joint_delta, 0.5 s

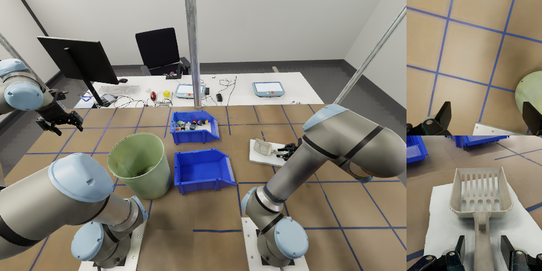R joints 34 -61 112 -102 -45 -139, 493 -537 39, 34 76 -55, 91 -41 -1, 48. L joints -49 -79 -94 -96 90 26, 399 543 379, 0 0 -100, 25 -97 0, 88. Camera -100 -70 917, 65 2 -76, -1 -100 -3

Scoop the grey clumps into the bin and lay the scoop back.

R499482495528501494539
